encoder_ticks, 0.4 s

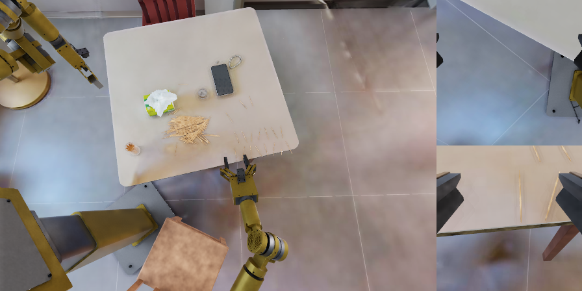R joints -61 61 75 -79 62 62 -41, 605 -127 50, 40 65 -65, 85 -52 0, 68. L joints 34 50 -63 -114 -76 135 -70, 353 480 134, 1 -2 -100, 2 -100 2, 90. Camera 431 -220 952, 17 19 -97, 78 -63 1
1351,2738,2904,1151,2757,2757,1583,68,2435,2614,1326,751,1178,3581,1253,90

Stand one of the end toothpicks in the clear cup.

1353,2742,2904,1156,2757,2756,1582,28,2434,2612,1325,753,1178,3582,1256,90
